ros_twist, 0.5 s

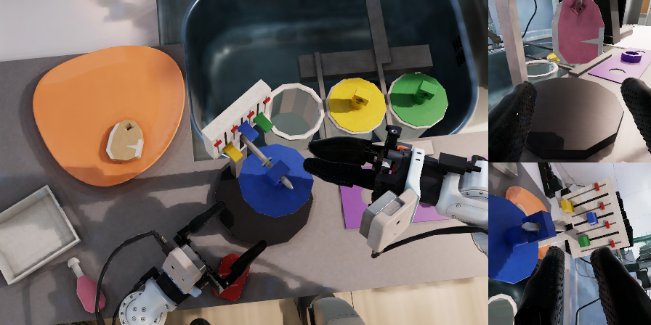R 291 -79 247, 54 82 -19, 43 -7 90, 23. L 262 26 77, 44 -90 4, -90 -44 0, 68. Camera 163 45 803, 25 -7 -97, -28 -96 0

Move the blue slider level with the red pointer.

right_twist: {linear: {x: 0.019, y: 0.047, z: 0.018}, angular: {x: -0.22, y: -0.55, z: 0.09}}
right_gripper: {position: 0.022}
left_twist: {linear: {x: 0.000, y: -0.001, z: 0.001}, angular: {x: 0.00, y: 0.00, z: 0.00}}
left_gripper: {position: 0.070}
